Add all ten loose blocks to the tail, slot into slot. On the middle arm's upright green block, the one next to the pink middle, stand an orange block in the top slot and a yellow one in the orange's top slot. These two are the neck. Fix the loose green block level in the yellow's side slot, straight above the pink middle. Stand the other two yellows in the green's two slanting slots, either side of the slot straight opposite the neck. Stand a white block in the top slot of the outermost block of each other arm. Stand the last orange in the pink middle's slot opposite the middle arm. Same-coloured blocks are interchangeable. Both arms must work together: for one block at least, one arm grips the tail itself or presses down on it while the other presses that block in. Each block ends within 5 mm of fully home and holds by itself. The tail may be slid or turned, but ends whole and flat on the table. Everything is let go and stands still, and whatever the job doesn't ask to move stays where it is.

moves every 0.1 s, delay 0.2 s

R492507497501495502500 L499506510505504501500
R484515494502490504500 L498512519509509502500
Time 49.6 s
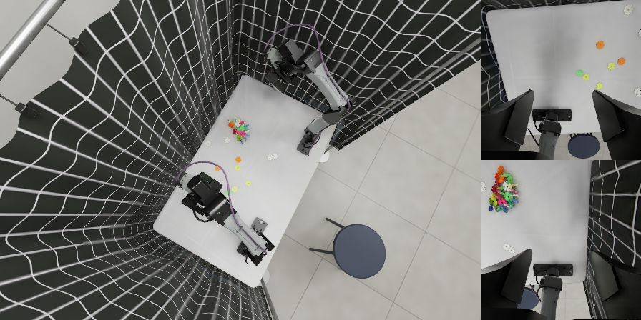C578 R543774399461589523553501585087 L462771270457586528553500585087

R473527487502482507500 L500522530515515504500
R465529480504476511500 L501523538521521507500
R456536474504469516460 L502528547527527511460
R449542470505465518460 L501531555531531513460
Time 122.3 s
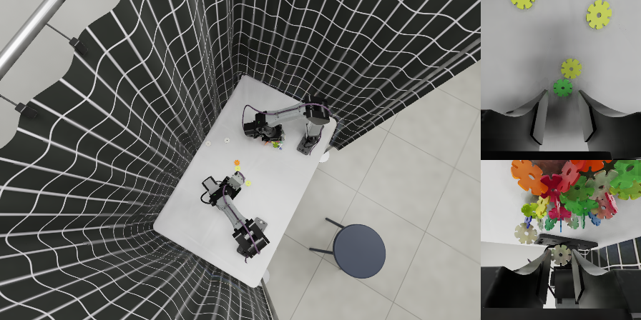C578 R556832350538593499505498600030 L487842280533588536575499434044

R490512501502501502490
R491512501502501502490
R491511501502501502490
R491511500502500502490
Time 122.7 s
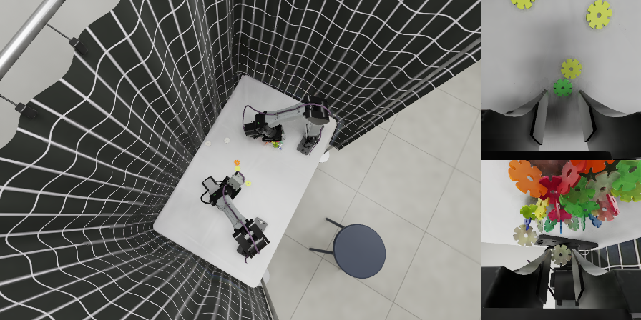C578 R556833350538592499505498600030 L487842280533588536575499434044

R493509501502500502490
R495506501
R497503501
R499501501
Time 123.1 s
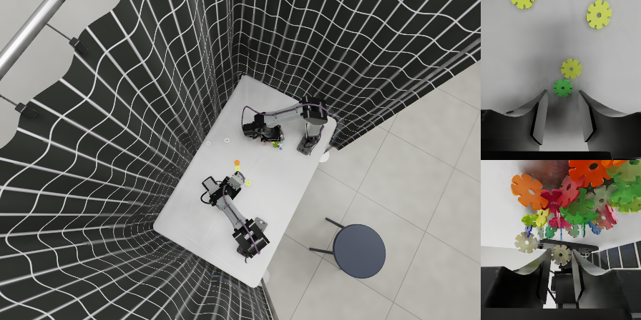C578 R554835350537593500506498600030 L487842280533588536575499434044

hold
hold
hold
hold
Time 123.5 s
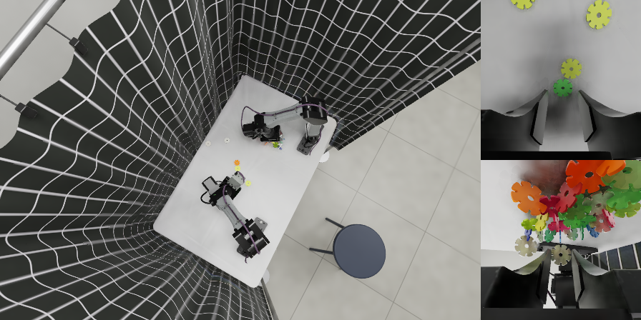C578 R554836350536593501506497600030 L487842280533588536575499434044

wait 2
R500500500
R500501500
R500502500
R500504500
R500504500
R499505500
R498504500
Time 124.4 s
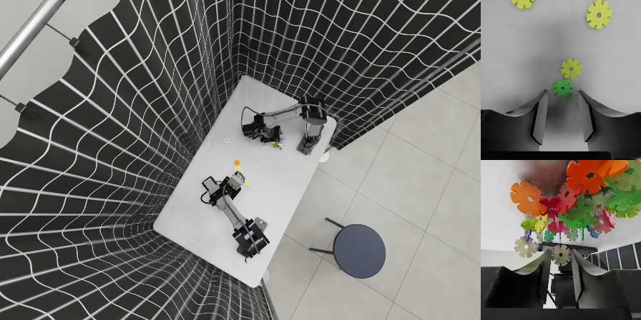C578 R554836350537593501506497600030 L487842280533588536575499434044

R498503500
R498502500
R498501500
hold
